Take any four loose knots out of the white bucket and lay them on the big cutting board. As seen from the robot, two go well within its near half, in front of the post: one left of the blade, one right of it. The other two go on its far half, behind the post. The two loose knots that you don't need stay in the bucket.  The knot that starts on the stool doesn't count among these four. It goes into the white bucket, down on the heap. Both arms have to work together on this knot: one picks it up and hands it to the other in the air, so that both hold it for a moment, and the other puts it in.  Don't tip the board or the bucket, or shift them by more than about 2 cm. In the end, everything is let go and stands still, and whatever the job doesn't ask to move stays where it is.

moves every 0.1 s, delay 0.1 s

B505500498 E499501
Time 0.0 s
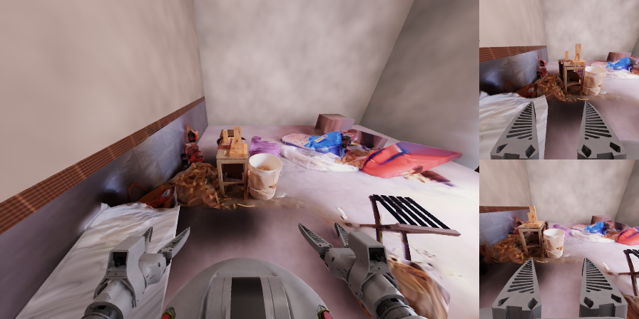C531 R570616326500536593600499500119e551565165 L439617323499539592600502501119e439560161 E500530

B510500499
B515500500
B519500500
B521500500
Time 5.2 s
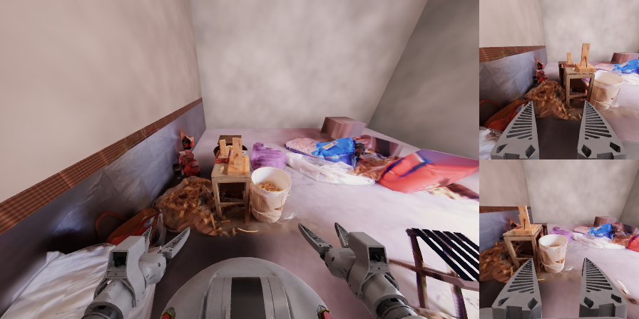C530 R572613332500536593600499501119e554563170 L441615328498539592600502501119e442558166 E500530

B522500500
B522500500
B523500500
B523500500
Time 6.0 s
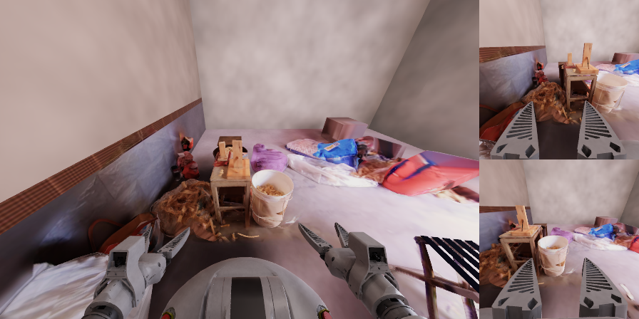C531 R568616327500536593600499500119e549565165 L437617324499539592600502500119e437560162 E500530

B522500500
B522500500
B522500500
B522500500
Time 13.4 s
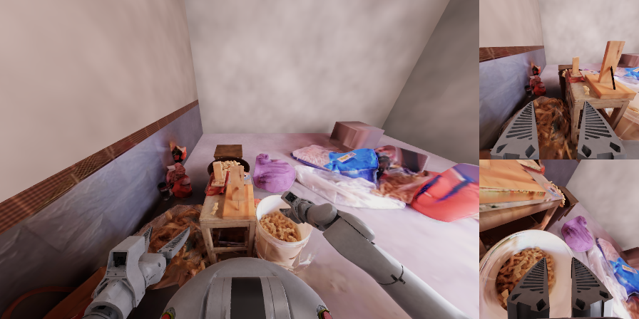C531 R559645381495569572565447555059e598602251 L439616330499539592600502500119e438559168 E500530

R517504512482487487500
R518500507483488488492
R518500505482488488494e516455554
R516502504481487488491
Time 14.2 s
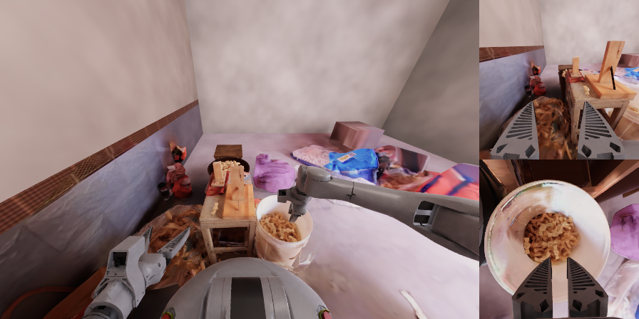C531 R568664374505598517518482597038e609573293 L439616330499539592600502500119e438559168 E500530

R507552506493488498500e486505510
R505551500494491499500e487506507
R503536504497493500500
R500518504499496500500
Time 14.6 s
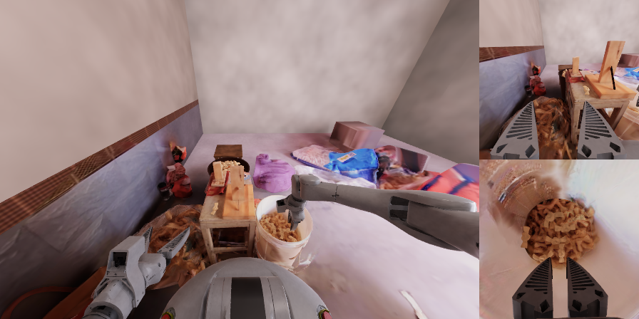C531 R572682376507599508502492600037e603575298 L439616330499539592600502500119e438559168 E500530

R498508497
R498502498
R499502498
R499502498
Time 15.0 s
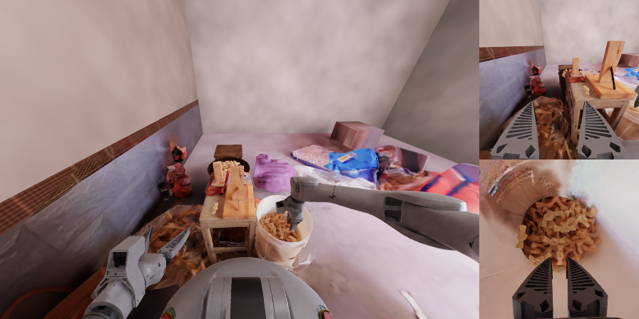C531 R572685376507599507499493600037e602576298 L439616330499539592600502500119e438559168 E500530

R499502498
R500502498
R499501497
R499501498
R500501498
R501501498
R501501498
R500501498
R500501498
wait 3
R501511501
R503521505
R501524505499500500492
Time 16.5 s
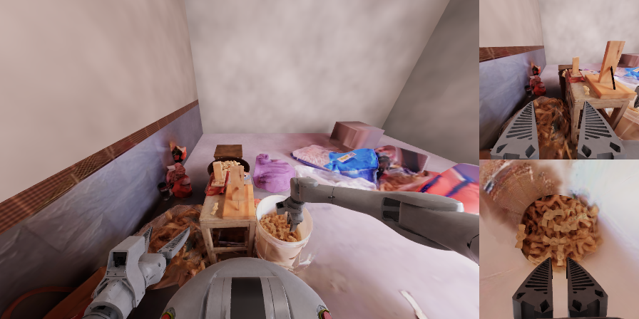C531 R572688377507599507500493600037e601577298 L439616330499539592600502500119e438559168 E500530

R500522504499500500492
R498518502500500501491
R498515501500500501495
R498508500500500500492
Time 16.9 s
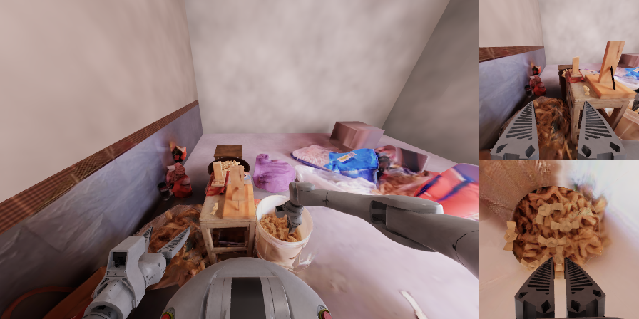C531 R573696378507600506500493600025e596580299 L439616330499539592600502500119e438559168 E500530

R497502501500499500494
R498500501500499501491
R500500502500500500494
R500500502501500500493
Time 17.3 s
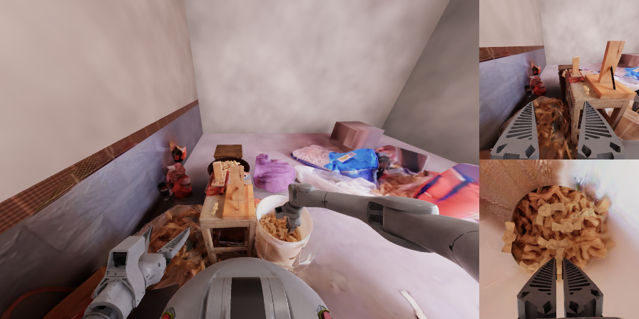C531 R573698378507600506499494600014e595581299 L439616330499539592600502500119e438559168 E500530

R499500501501500500494
R500490500500500500494
R500479500e512487503
R499460502502497501490
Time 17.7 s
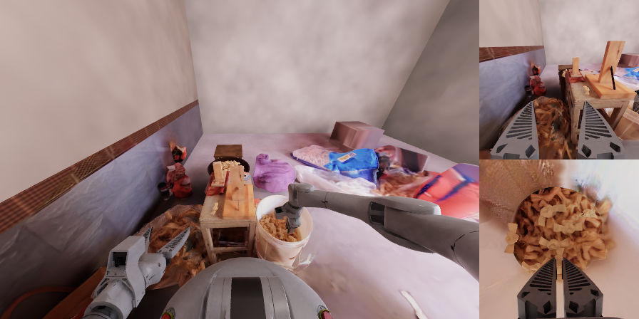C531 R572696376507600506499495600014e597579299 L439616330499539592600502500119e438559168 E500530

R497444504503494501490
R498436504505487502490
R497433506507481503490
R498431506507479504490
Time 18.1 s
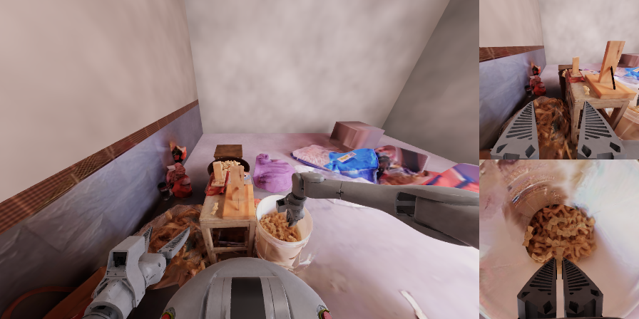C531 R569676375503600510485491598014e608569297 L439616330499539592600502500119e438559168 E500530

R498431508507478504490
R499429513508478504490
R499430515508477504490
R493432516508476505490
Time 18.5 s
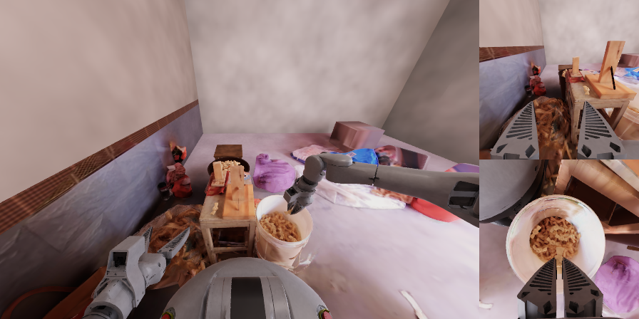C531 R566650377492598517456481588014e619557291 L439616330499539592600502500119e438559168 E500530

R486433516508474505490
R475439517508473505490
R465445518508471506490
R452457517508471506490
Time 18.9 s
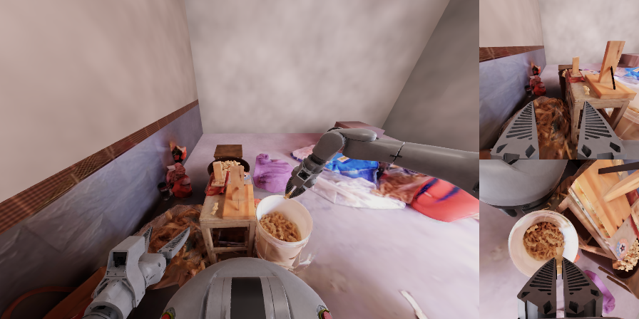C531 R559626382477595520429470563014e621550292 L439616330499539592600502500119e438559168 E500530

R443466517509471506490e479489531
R436478515508473505490e473493534
R436485516508475504490
R433493513507476505490
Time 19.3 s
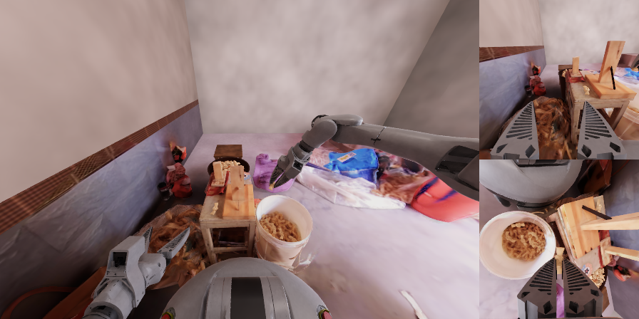C531 R536616387462591518413459528014e612547304 L439616330499539592600502500119e438559168 E500530

R432496512506477505490
R438504510505480504490
R444510508505482503490
R459518504503489502490
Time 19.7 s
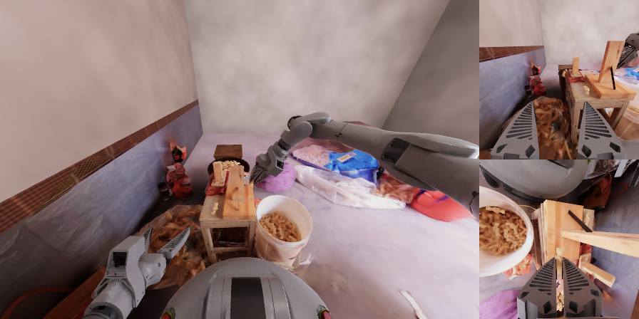C531 R512617392453587512412453498014e595549316 L439616330499539592600502500119e438559168 E500530

R469523502500496501490
R482519502
R488513501
R495507501
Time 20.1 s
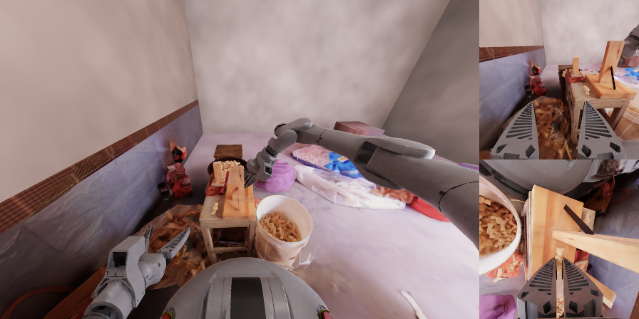C531 R502624393451587510413452492014e584553320 L439616330499539592600502500119e438559168 E500530

R498503501
hold
hold
hold
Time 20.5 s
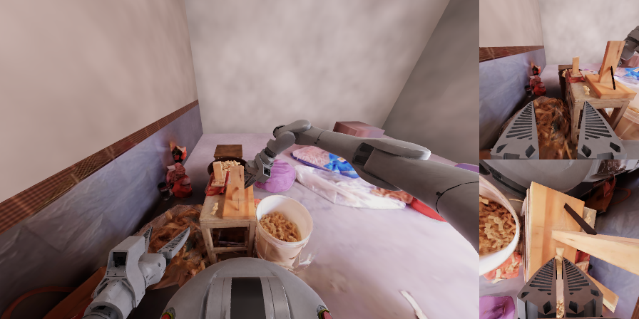C531 R501626393451587510413451492014e583553320 L439616330499539592600502500119e438559168 E500530

hold
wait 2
R500499500500500500515
R500498500500500500515
R506489499500500500512
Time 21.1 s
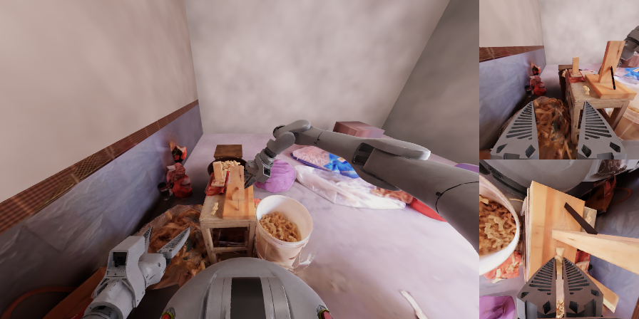C531 R501626393451587510413452492020e584553320 L439616330499539592600502500119e438559168 E500530

R511480498
R526472496500501499500
R539468493500501497500
R554478491500502494500
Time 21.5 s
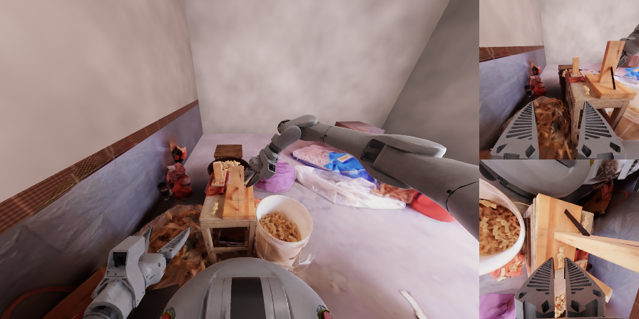C531 R508619391452587510412453493026e589550319 L439616330499539592600502500119e438559168 E500530

R561489490500503492500
R564498489499503491505
R562502488499503491505
R559512486499503490505
